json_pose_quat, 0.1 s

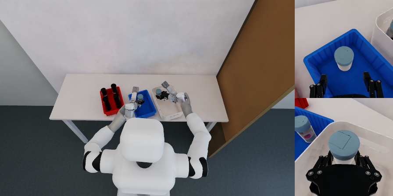R 654 -81 83, 53 62 -58, 76 -65 0, 45. L 559 89 128, 75 -12 -64, -16 -99 0, 67. Camera -167 -27 1236, 56 3 -83, 5 -100 0
{"right": {"position": [0.654, -0.081, 0.083], "rotation": [0.192, -0.806, -0.372, -0.418], "gripper": 0.045}, "left": {"position": [0.559, 0.089, 0.128], "rotation": [0.034, 0.904, -0.073, 0.420], "gripper": 0.067}}

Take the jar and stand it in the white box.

{"right": {"position": [0.654, -0.081, 0.070], "rotation": [0.192, -0.806, -0.372, -0.419], "gripper": 0.032}, "left": {"position": [0.570, 0.087, 0.119], "gripper": 0.068}}
